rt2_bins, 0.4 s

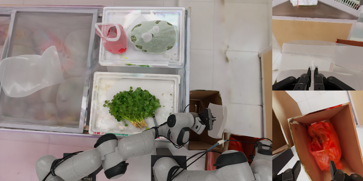R 65 -855 16, 0 1 -100, -40 -92 -1, 62. L 316 -589 92, 5 -81 -58, -100 -6 0, 9. Camera 288 -206 1403, 16 8 -98, 1 -100 -8

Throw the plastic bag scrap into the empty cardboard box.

0 128 128 128 128 128 128 76 134 143 137 128 128 128 82
